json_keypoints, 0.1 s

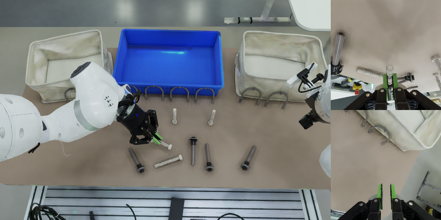R 367 -409 190, 39 -23 -89, 47 -78 41, 16. L 342 53 50, -20 -52 -83, 89 -46 7, 10. Camera -1 0 853, 49 3 -87, 2 -100 -2
{"right": {"points": [320.1, -381.0, 296.6, 358.9, -394.6, 182.4, 376.0, -423.0, 197.4]}, "left": {"points": [365.9, 116.1, 149.3, 354.8, 46.5, 51.0, 328.5, 60.1, 48.9]}}

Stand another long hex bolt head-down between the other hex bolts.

{"right": {"points": [319.8, -381.3, 296.5, 358.5, -394.5, 182.2, 375.9, -423.4, 197.4]}, "left": {"points": [361.4, 94.2, 170.2, 353.8, 38.3, 63.8, 336.8, 48.5, 61.5]}}
